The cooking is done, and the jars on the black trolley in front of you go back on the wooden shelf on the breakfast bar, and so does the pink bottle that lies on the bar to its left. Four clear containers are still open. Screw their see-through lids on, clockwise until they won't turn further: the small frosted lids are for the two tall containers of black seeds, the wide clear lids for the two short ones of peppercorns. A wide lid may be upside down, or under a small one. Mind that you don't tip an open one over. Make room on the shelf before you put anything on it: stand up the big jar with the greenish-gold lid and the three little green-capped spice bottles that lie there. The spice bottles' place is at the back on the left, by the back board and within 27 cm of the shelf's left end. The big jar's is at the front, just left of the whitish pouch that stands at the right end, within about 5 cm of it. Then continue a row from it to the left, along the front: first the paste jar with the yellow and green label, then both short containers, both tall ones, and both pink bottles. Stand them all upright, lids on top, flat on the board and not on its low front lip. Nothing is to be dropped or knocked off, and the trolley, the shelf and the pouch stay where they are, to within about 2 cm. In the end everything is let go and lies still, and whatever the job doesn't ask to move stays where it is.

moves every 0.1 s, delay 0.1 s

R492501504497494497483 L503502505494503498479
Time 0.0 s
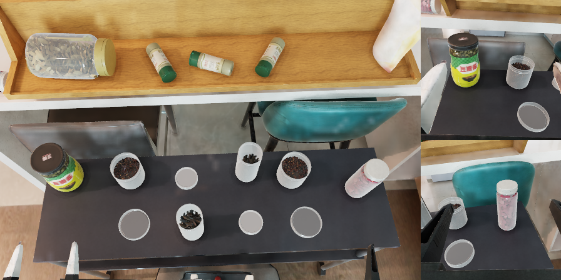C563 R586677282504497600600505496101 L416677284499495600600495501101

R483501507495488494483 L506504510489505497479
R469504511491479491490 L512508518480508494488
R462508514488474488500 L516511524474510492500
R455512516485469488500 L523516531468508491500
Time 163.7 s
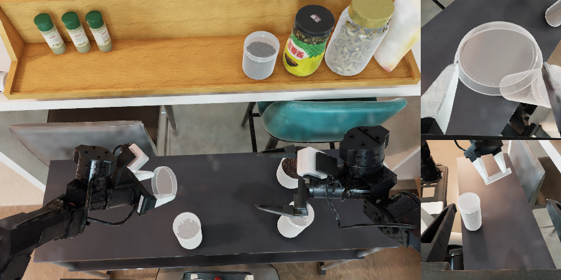C563 R516655309404526511508490599096 L471690319575555536559467427079

R466484521523479515500 L522433496515512474490
R469487519522482513500 L521432495517513477490
R477491515517487510500 L518436496517512480490
R483495511513491507500 L516440495517512483490
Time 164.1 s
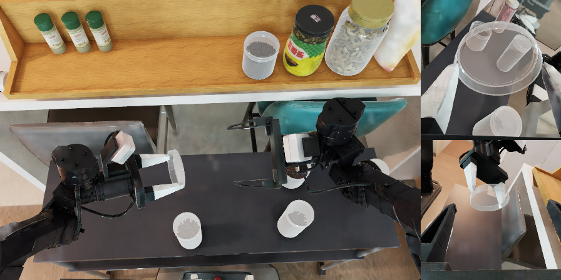C563 R504647316401506489487458590096 L480664317594517529533464413079

R491499506506496503500 L512455496513509488490
R495501503 L510468497510507492490
R498502501 L506483498505504496490
R498501500 L502492500503502498490
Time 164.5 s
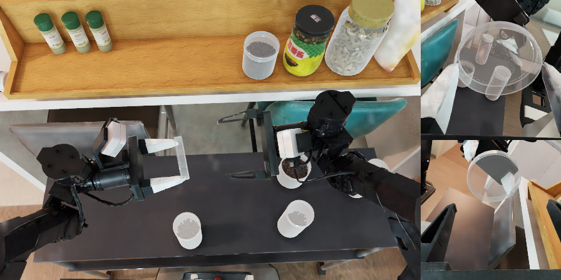C563 R501646318401503484485450585096 L484648316598498520518474405079

R498502500 L501497500
R498502500 L501498500
R499501501
L500498500
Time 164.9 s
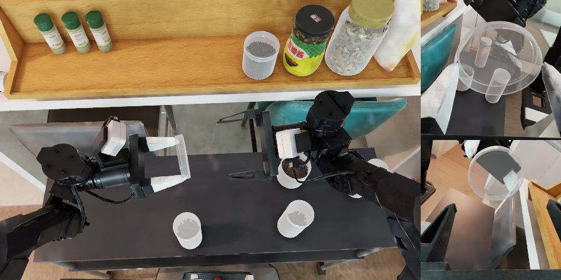C563 R501647318401503484484450585096 L484647316598497518517475405079

hold
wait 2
R491502498
R482503497
R473503494
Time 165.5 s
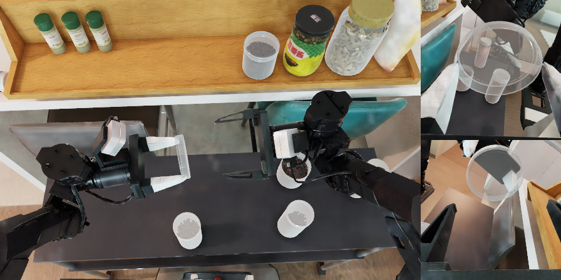C563 R499647318401503484485449585096 L484647316598497518517475405079

R469503493
R472502493
R477501494
R482501497
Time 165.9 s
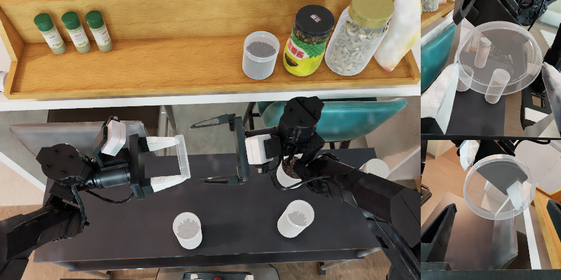C563 R488648316401503484484449585096 L484647316598497518517475405079

R484501497
R491501498499499500460
R497501499499499500460
R500500500500500500460
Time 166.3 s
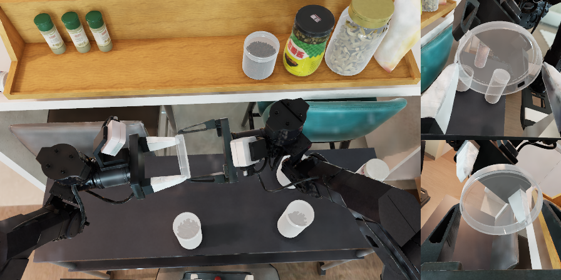C563 R483648315401503483484449585081 L484647316598497518517475405079

R500500500499500500460
R500500500499500500460
R500501500500500500460
hold
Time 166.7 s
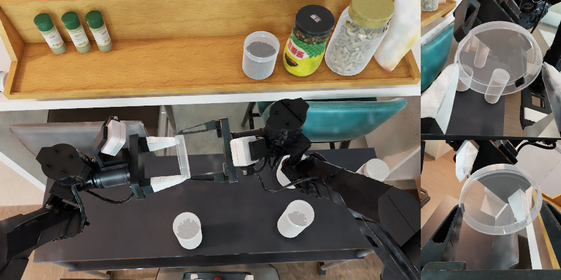C563 R483648315401503483484449585079 L484647316598497518516475405079

hold
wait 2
L500500500500500500518
L500500500500500500518
L500500500500500500514
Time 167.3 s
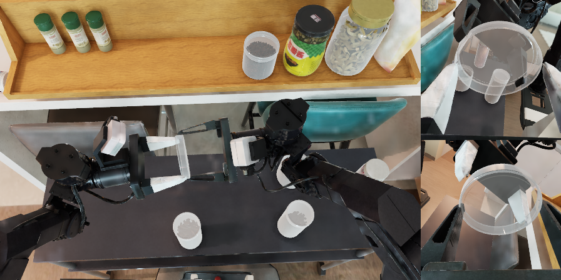C563 R483648315401503483484449585079 L484647316598497518516475405087

hold
hold
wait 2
L490500498
L480501496
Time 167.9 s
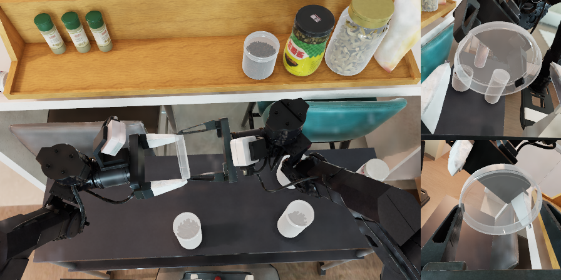C563 R483648316401503483484449585079 L484647315598497517516475404094

R508506503496503495490 L473503496501500500500
R516513507493506490490 L471504496501502501500
R529520512489511484490 L475514504503505502505
R539522516486514480490 L479522511505507503505
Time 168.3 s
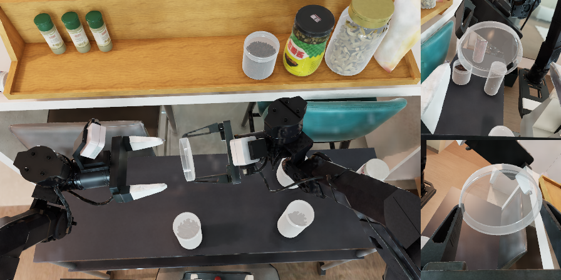C563 R486653317402512487483458589079 L475648314599497513512479403095

R547526517485517476490 L489537521503507503500
R551527518485518474490 L496543527502506503500
R553527518486518473490 L512548528501505502500
R553527519487518473490 L525547529499503502500
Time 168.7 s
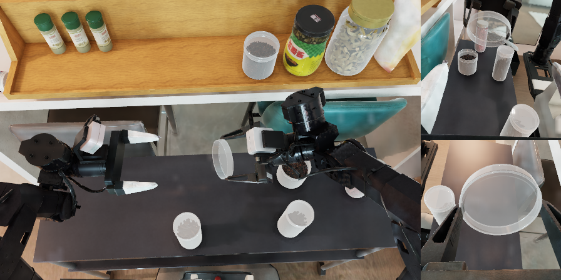C563 R505667323411545503494483598079 L471660321600500503503487401099

R553527518488518473490 L538546526499502502500
R553529519488517472490 L544544523499501503500
R554530519488515471490 L547544519501501503500
R554529519489514472490 L548543516500500503500
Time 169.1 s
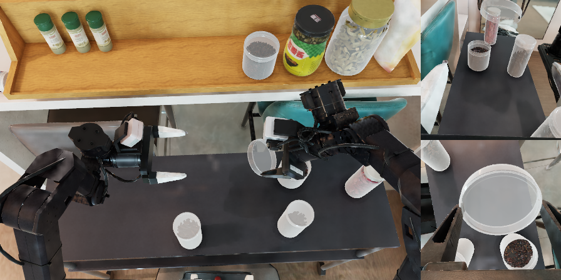C563 R527678329438577511515498599079 L485676331600503503503489401099

R554529519490514472490 L549545513500500504500
R554528519490514471490 L549545511501501504500
R549525517491512473490 L548546509502502503500
R544524516492510476490 L547548508502502503500
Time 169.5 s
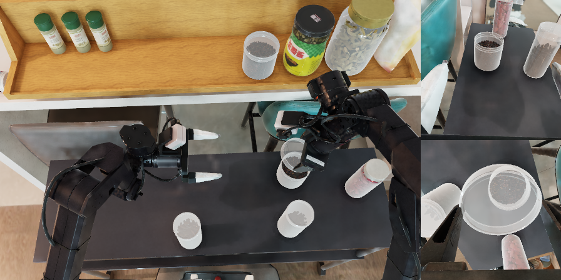C563 R549689335476597507533501594079 L504692337600507504504493400099

R533518512494507483490 L547549506502501503500
R524513509496505488490 L547549504503501502500
R513506505498503494490 L543545502503501502500
R504502502 L539543501502500502500
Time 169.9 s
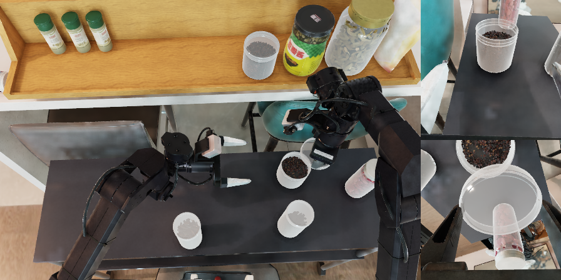C563 R561695339499600501541499591079 L522709339600509503503498400099

L529532500502500502500
L521523498
L510513499
L504504500
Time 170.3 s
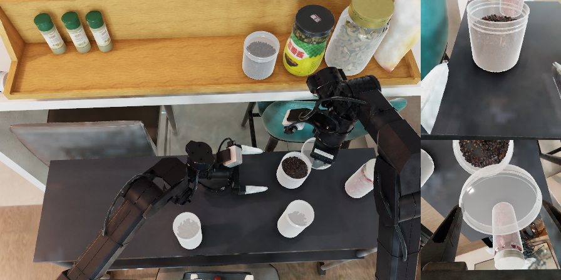C563 R561696339500600501541500591079 L533720339599511503503501400099

hold
hold
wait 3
L510503500500499500500
L520507499501498500500
